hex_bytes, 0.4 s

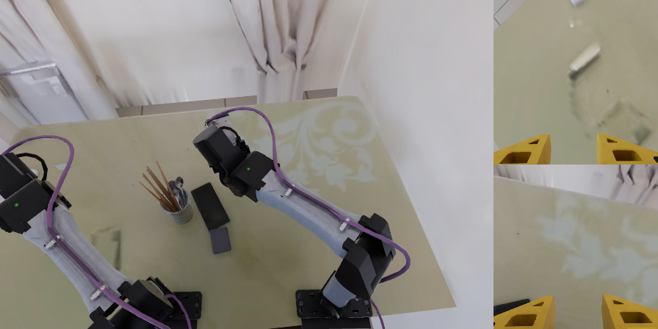R -68 647 442, -15 58 80, 95 -13 27, 24. L -489 633 249, -60 78 17, 56 25 79, 24. Camera 915, -2 86 51, 100 2 0

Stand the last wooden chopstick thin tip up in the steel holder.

82787981F7D97E8811BCB800800800800800800BB3
